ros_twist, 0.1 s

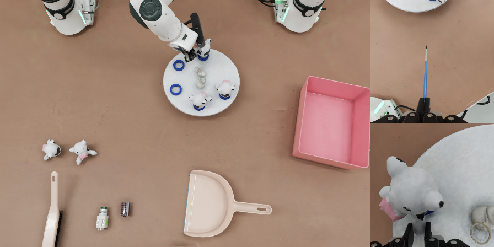R 234 38 107, -18 36 -92, 97 21 -11, 18. L -3 246 353, 11 -7 -99, -57 -82 0, 3. Camera 871 32 1047, -34 -2 -94, 0 100 -2

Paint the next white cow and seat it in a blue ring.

right_twist: {linear: {x: -0.003, y: 0.000, z: 0.001}, angular: {x: 0.00, y: 0.00, z: 0.00}}
right_gripper: {position: 0.004}
left_twist: {linear: {x: 0.000, y: 0.000, z: 0.000}, angular: {x: 0.00, y: 0.00, z: 0.00}}
left_gripper: {position: 0.000}
